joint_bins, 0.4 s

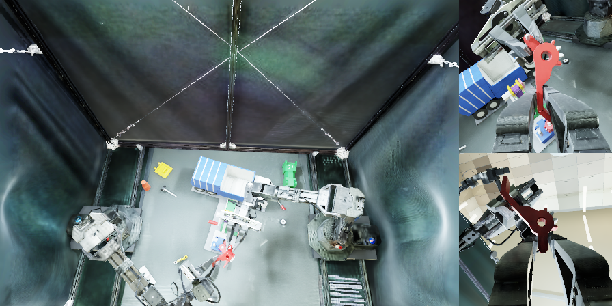R joints -17 12 14 -89 -88 -105, -97 -20 311, -95 32 -1, -31 -93 21, 11. L joints -44 17 1 75 88 -90, -134 23 278, 72 -64 -25, -69 -66 -29, 7. Camera -218 11 1257, 44 -2 -90, 3 -100 3

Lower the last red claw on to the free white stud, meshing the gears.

128 128 128 128 128 128 128 128 126 130 127 126 128 0
